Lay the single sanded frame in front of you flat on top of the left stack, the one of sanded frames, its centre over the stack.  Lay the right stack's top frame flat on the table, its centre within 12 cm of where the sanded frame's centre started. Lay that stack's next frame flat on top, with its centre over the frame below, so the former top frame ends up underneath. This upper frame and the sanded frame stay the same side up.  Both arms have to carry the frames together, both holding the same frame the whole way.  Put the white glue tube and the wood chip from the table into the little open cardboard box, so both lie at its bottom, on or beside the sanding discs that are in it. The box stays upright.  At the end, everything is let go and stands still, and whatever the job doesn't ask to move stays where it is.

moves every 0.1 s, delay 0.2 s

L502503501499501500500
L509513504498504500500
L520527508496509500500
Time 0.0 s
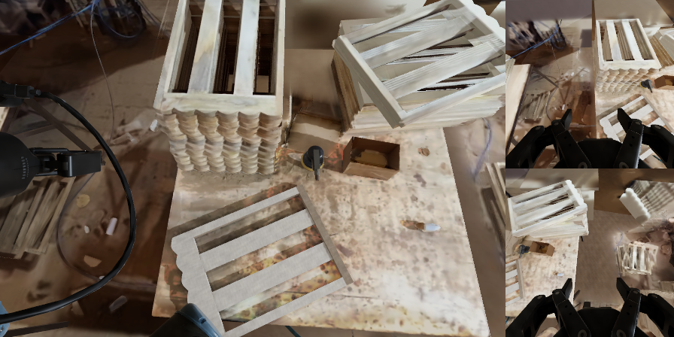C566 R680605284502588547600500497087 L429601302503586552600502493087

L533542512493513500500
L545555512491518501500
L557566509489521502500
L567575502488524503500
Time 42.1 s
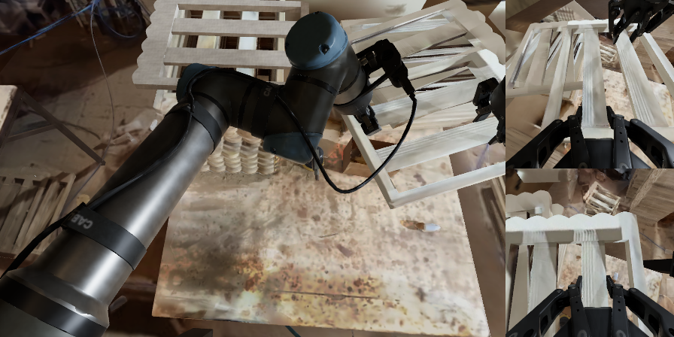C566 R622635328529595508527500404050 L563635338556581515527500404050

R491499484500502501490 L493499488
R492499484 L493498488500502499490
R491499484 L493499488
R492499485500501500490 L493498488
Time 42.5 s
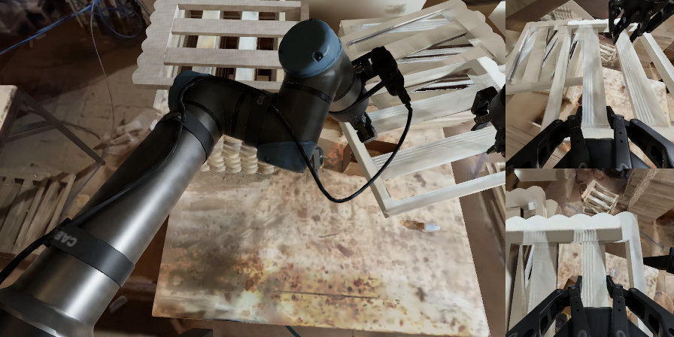C566 R620636323529596507525500403050 L561635334556582514525500403050

R491499485 L492499488500501500490
R491499485500502500490 L492499488
R491500484 L492499488500502500490
R491500485 L492499488
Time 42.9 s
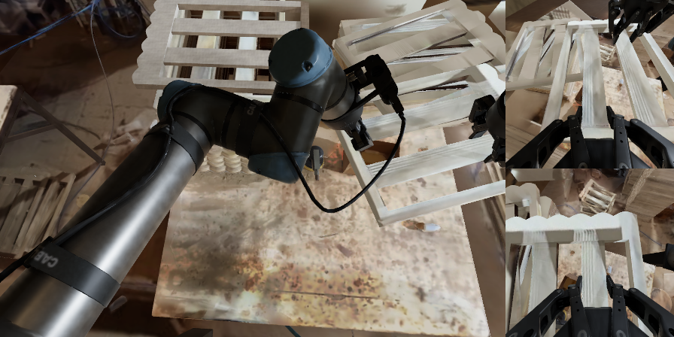C566 R617635318529596507524500403050 L558635330557581513524499403050

R491500485500501500490 L492498489
R491499485 L492499489500501500490
R490499485 L491498489
R490500485500501500490 L491499488500502500490
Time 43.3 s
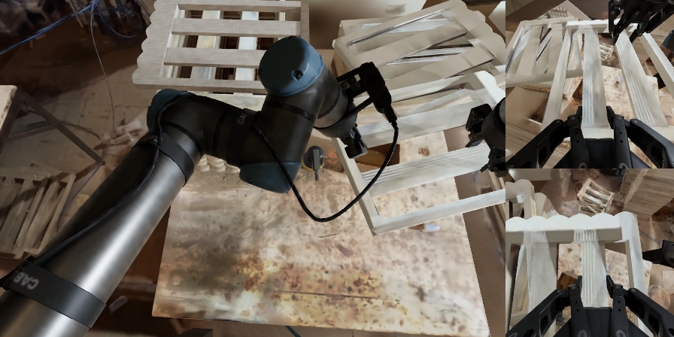C566 R613635313529595506522500402050 L555635326557581512522499402050

R489500485 L491499489
R490500485500502500490 L492499489
R490499486 L491499489500501500490
R489499486 L490499489500502500490
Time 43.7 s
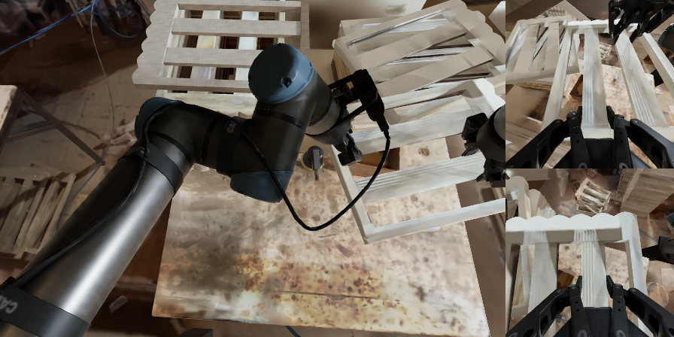C566 R610635308529595506521500402050 L551635322557581511520499402050

R489499486500501500490 L490499489
R489500486 L491499489
R489500486500502500490 L491499490500501500490
R489500487 L490499490
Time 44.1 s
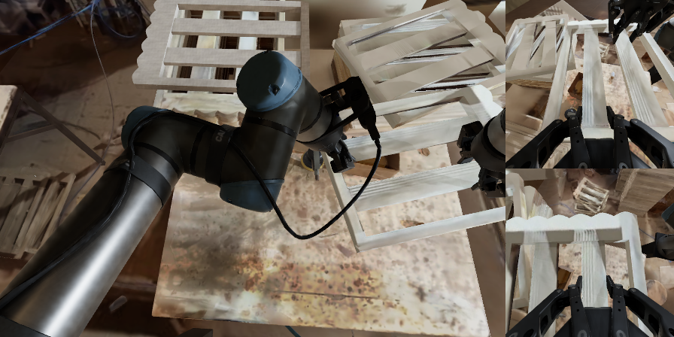C566 R606635303529595506519500402050 L548635318557581510519499402050

R488499487 L490499490500502500490
R489500487500501501490 L490499490
R489500487 L490499490
R488500487 L489499490500501500490
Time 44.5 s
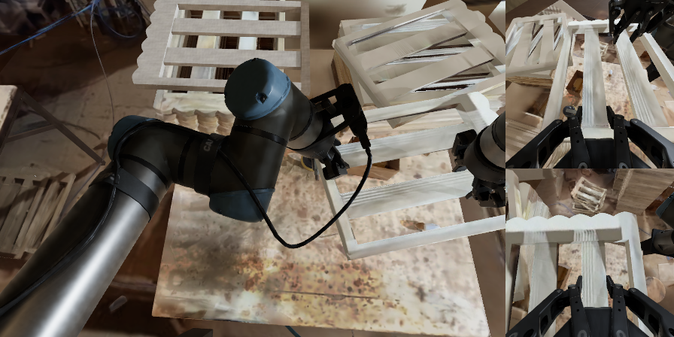C566 R602635299530595505517500401050 L544635315557582510517499402050

R488499487500501500490 L489499490500502500490
R488499487 L489500491
R488499487500502500490 L489499491
R487499488 L489499491501501500490
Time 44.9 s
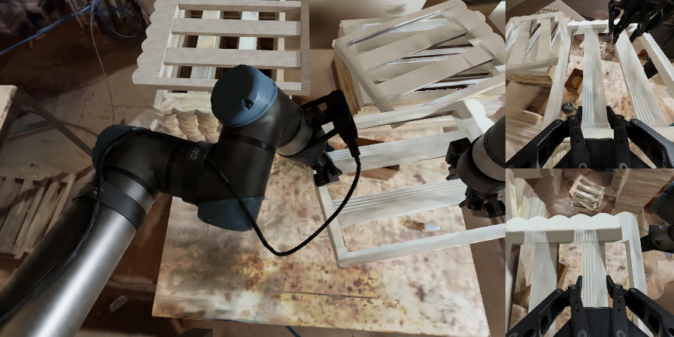C566 R598636294529596505516500401050 L540635311557582508516499401050

R487499488 L488499491
R487499489500501500490 L488500491500502500490
R487499489 L488500492
R487499489 L488500492
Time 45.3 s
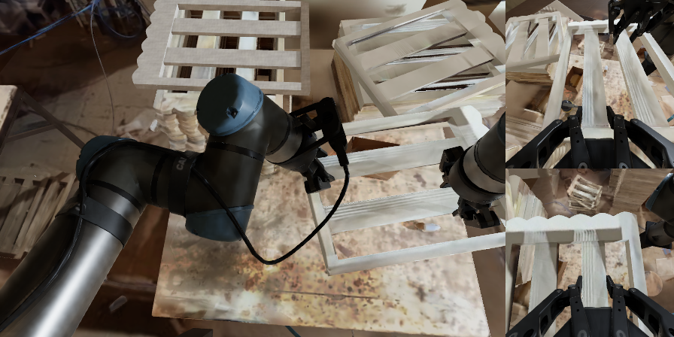C566 R593636290529596504514500401050 L536635308557581508514500401050

R487500489500501500490 L488500492500501500490
R486500489 L488500492
R486501489500502500490 L488501493500502500490
R486502489 L488501493
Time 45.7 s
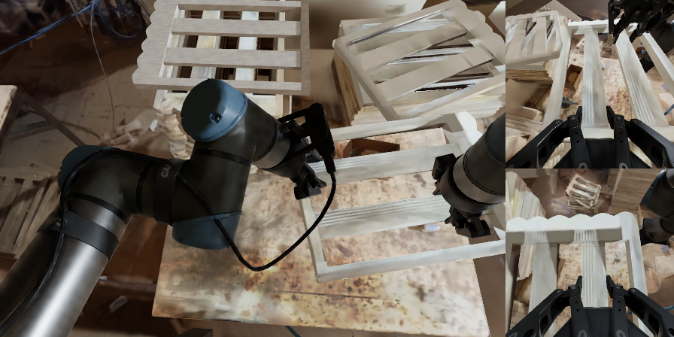C566 R589636287529596504513500401050 L532635306558581507512500401050

R486502489 L487502493
R486502490500501500490 L488502492500501500490
R486503490 L488503493
R486505490500502500490 L488505494
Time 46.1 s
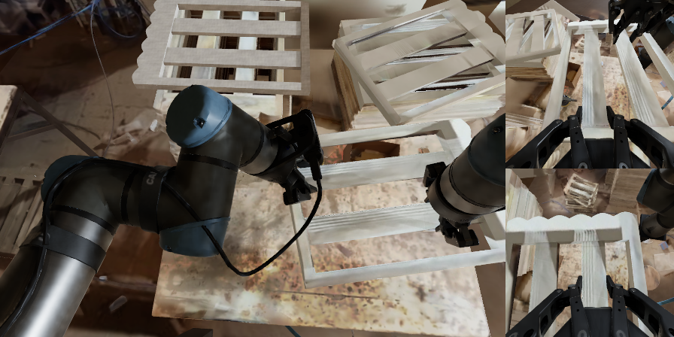C566 R584636283529595504511500401050 L527636303558581506511499401050

R486506491 L488506494500501500490
R486506491 L488506494
R487507492500501500490 L489506494500502500490
R487508492 L489507494
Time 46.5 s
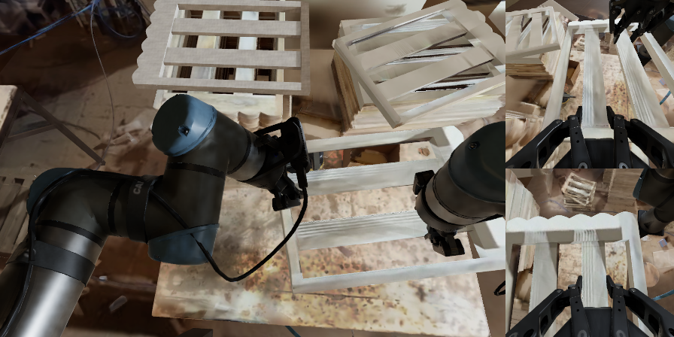C566 R579638280530595503509500400050 L523638301558582505510500400050

R487509492500502500490 L489509495
R488509492 L489509495500502500490
R488510492 L490510496
R489511493500501500490 L491510496
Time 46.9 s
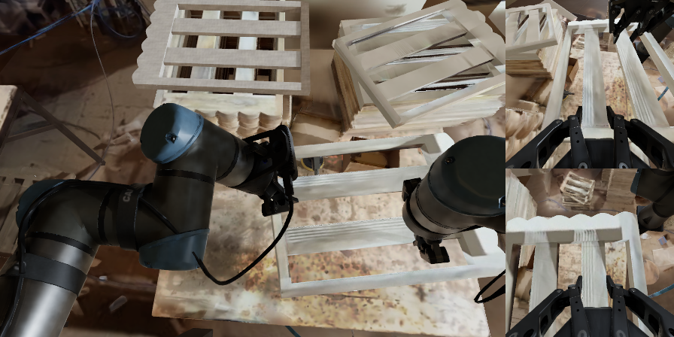C566 R575641278530595503508500400050 L518641299558582504508500400050

R489513493 L491511496500501500490
R489512493 L491510496
R489512493500501500490 L491511497500502499490
R490512493 L492511497
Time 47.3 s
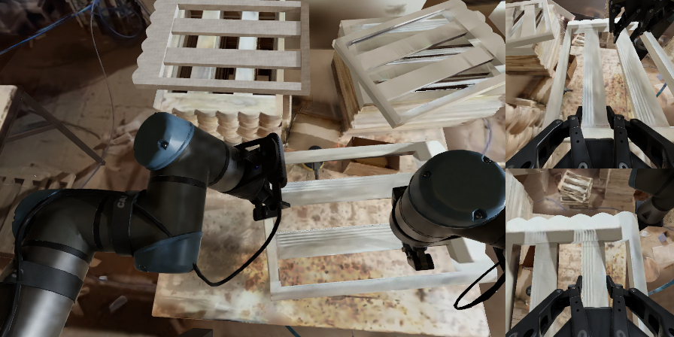C566 R571645276530595502506501400050 L515645298558582503506500400050

R489513493500502500490 L492511497
R490513494 L492511497500501500490
R489513494 L491511497
R489512494500501500490 L491511497500502500490
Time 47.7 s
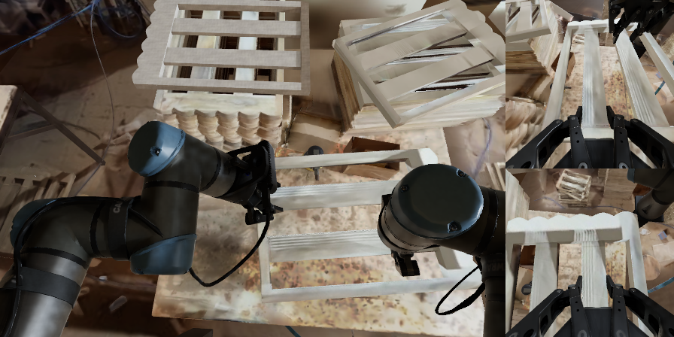C566 R567649274530595502505501400050 L512649297558581502504500400050

R489513493 L491512497
R489512494499502500490 L491511497
R490513494 L492512497500501500490
R489512494 L491511498
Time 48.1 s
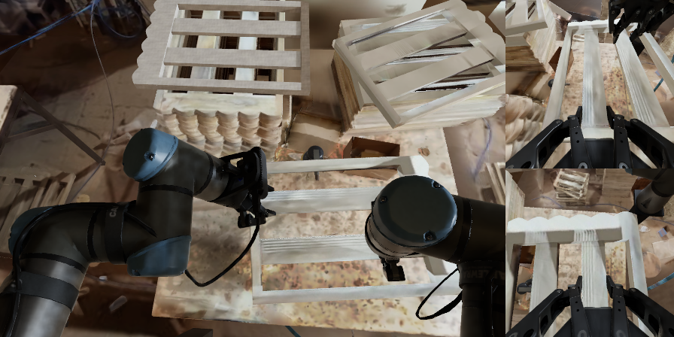C566 R563653272530595501503501400050 L508653296558581501503500400050

R489512494500501500490 L491512498500502500490
R488512494 L491512498
R489512494500501500490 L491512498500502500490
R489512494500501500490 L491511498
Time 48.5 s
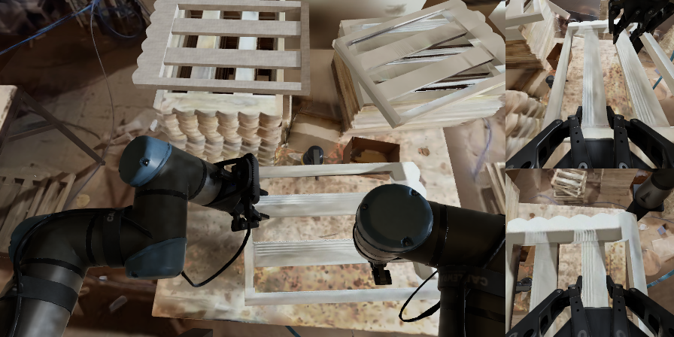C566 R560657270530595500501500400050 L505657295558581500501500400050

R488512494 L491512498
R489512494500501500490 L491512497500501500490
R488512494 L491512498
R488512494500502501490 L490511498500502500490
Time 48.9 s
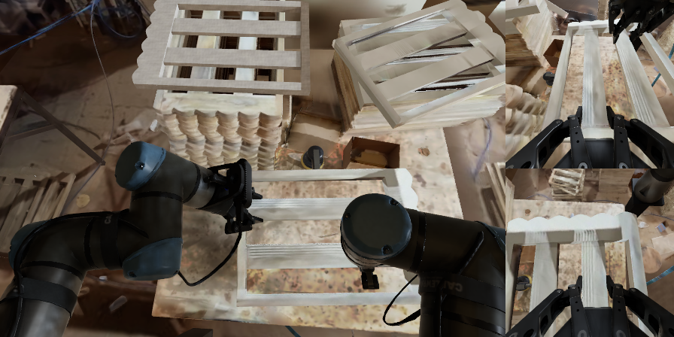C566 R556662269530595500500500400050 L502662295558581500500500400050

R488513494 L490512498
R488512494 L491511498500502500490
R489512495500501500490 L491512498
R488512495 L491512498
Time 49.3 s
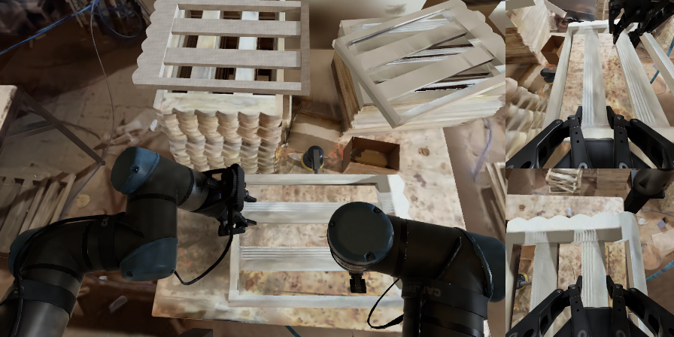C566 R552666267529596500498500400050 L498666294558581499498500400050

R488512495 L490512498500502500490
R488511495500501500490 L490512498
R488511495 L490511499
R488511495500502500490 L490512498
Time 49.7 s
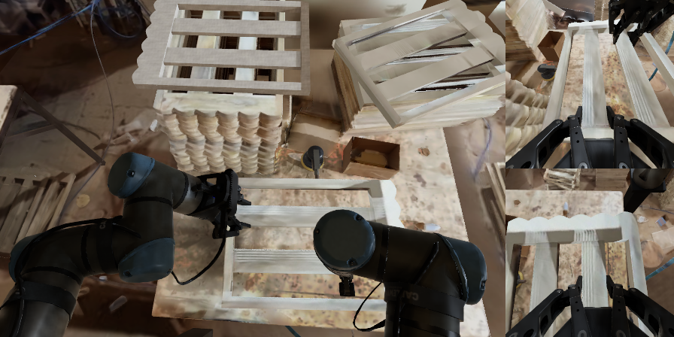C566 R548670266529596499497500400050 L495670294558581498496500400050

R487511495 L490512499500501500490
R487511495 L490512499
R487511495500501500490 L490512499500502500490
R488511495 L490511498
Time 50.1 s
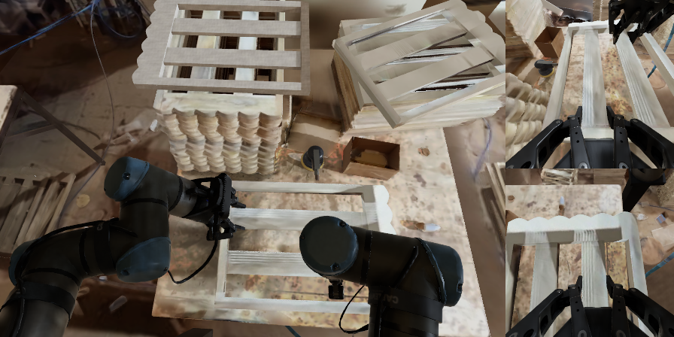C566 R544675265530596499495500400050 L491674293558581497495500400050

R487511495500502500490 L490511498500502500490
R488511495 L490511499
R487511495 L490512499500502500490
R488511496500501500490 L490512499
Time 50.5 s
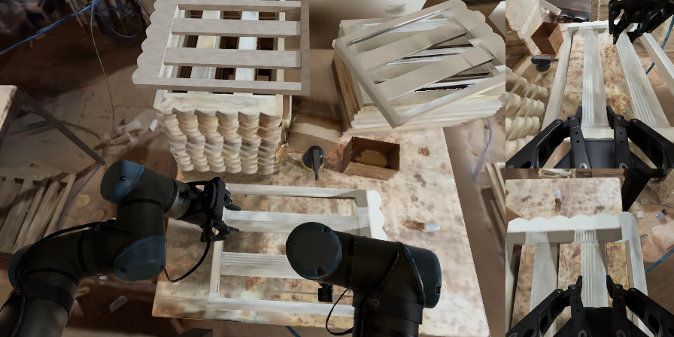C566 R540679263530595498493500400050 L488678293558581496493500400050

R487511496 L490512499
R487511496500502501490 L490511499500501500490
R487511495 L490511499
R487511495 L489511499500502500490
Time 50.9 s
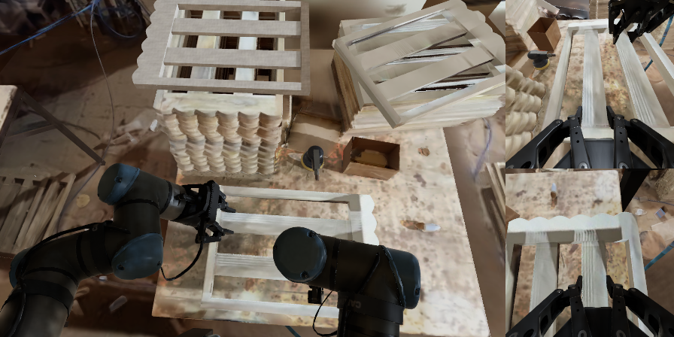C566 R536683262530595498492501400050 L484682293558581495492500400050

R487511496 L489512498
R487511496500501500490 L489512498
R487511496 L490512498
R487511496 L490512499499501500490
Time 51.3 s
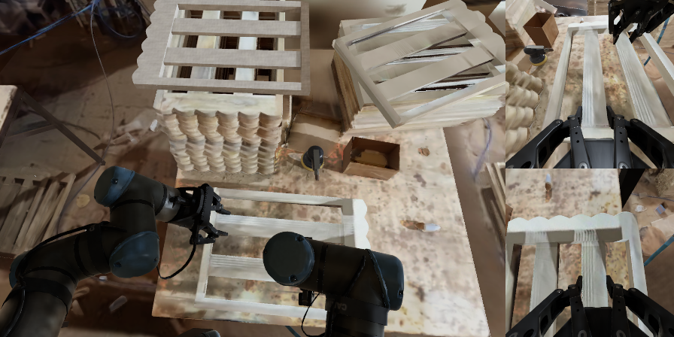C566 R532687261529596498490501400050 L480686292558581494490500401050

R487511496 L489512499
R487510496 L490511498
R491507497 L493507499
R493507498 L495507499
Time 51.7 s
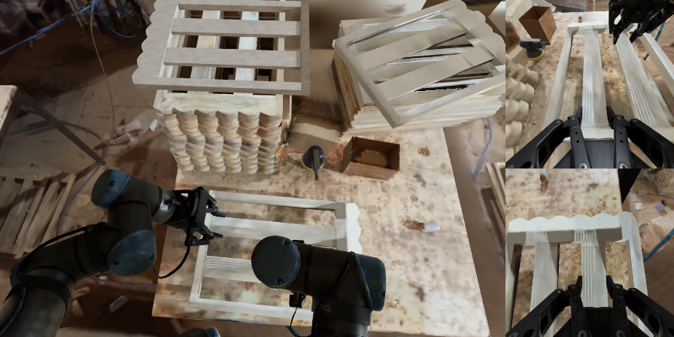C566 R528691260529596497489501401050 L476691292558581493489500401050

R494508498 L495508499
R493510497 L494510499
R493509497 L495509499
R494508497500501500490 L495508499
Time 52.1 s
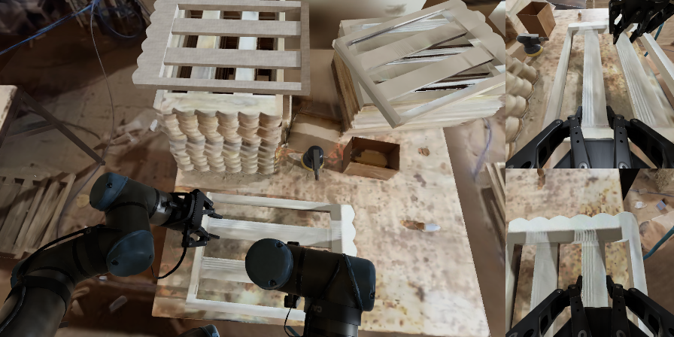C566 R525694260529596497489501401050 L474694292558581493489500401050

R494507498 L496507499
R495505498 L497506500
R496505499 L498506500
R497505498 L499506500
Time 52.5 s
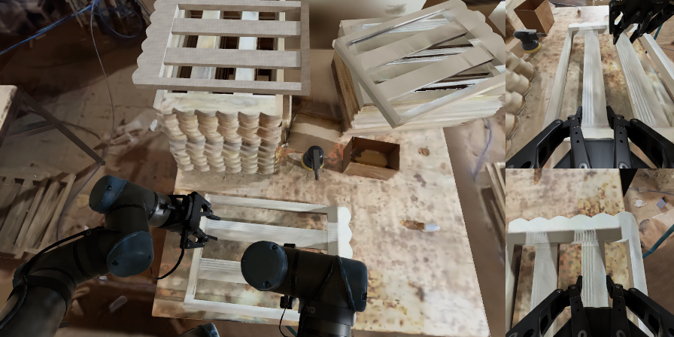C566 R524697260529596497488501401050 L472696291558581493489500401050

R497505498 L499506500
R498505498 L500505500
R498505498 L500505499
R498505498 L500504499
